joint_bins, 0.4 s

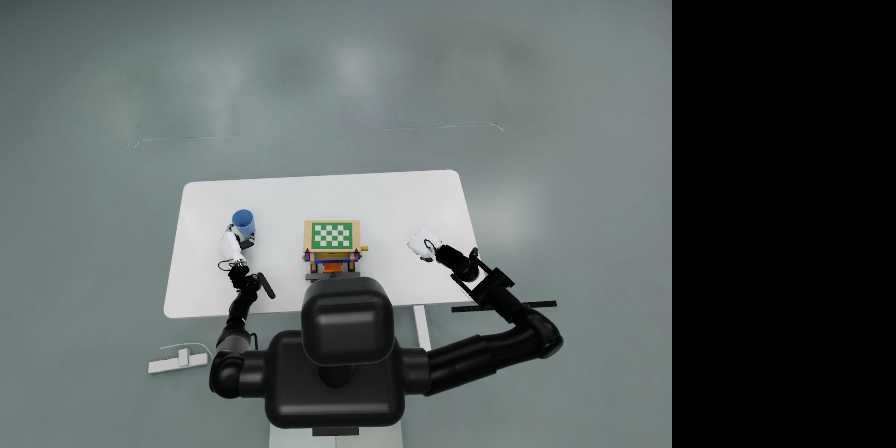R joints 77 -74 -1 105 -115 16 10, 387 -286 170, -10 14 -98, 81 58 0, 8, tips -44 127 181, -48 160 201, -49 123 148, -68 130 138, -88 137 128. L joints -25 0 -76 -38 99 37 1, 553 348 47, 88 -41 -25, 47 84 26, 64, tips 35 98 188, 37 194 198, 43 125 148, 65 130 140, 85 134 133. Camera -90 -7 1309, 47 0 -88, -1 -100 0

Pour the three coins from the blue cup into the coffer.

128 128 128 128 128 128 128 14 128 128 128 128 128 128 128 128 128 128 128 128 128 128 128 131 131 131 116 132 127 139 51 128 128 128 128 128 128 128 128 128 128 128 128 128 128 128
